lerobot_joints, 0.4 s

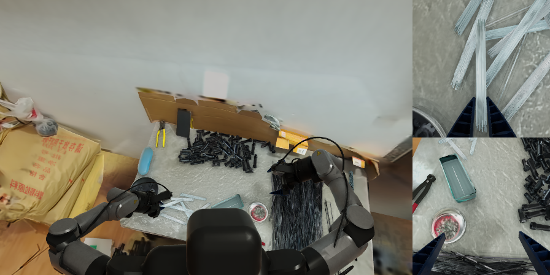R joints -46 -73 46 -65 59 -75 -6, 394 -311 172, 2 59 -81, 100 -4 0, 97. L joints -39 63 -66 -92 -92 -35 -42, 342 194 20, 15 -46 -88, -95 -31 -1, 13. Camera -12 15 1313, 49 -3 -87, -4 -100 2
{"right_j1.pos": -45.9, "right_j2.pos": -73.1, "right_j3.pos": 46.0, "right_j4.pos": -65.5, "right_j5.pos": 59.3, "right_j6.pos": -75.1, "right_j7.pos": -5.7, "right_grip.pos": 96, "left_j1.pos": -38.9, "left_j2.pos": 63.4, "left_j3.pos": -66.2, "left_j4.pos": -92.0, "left_j5.pos": -91.6, "left_j6.pos": -34.7, "left_j7.pos": -41.9, "left_grip.pos": 13}

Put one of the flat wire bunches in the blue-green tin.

{"right_j1.pos": -45.9, "right_j2.pos": -73.1, "right_j3.pos": 46.0, "right_j4.pos": -65.5, "right_j5.pos": 59.3, "right_j6.pos": -75.1, "right_j7.pos": -5.7, "right_grip.pos": 97, "left_j1.pos": -43.4, "left_j2.pos": 67.0, "left_j3.pos": -67.3, "left_j4.pos": -102.3, "left_j5.pos": -101.4, "left_j6.pos": -39.5, "left_j7.pos": -59.5, "left_grip.pos": 0}
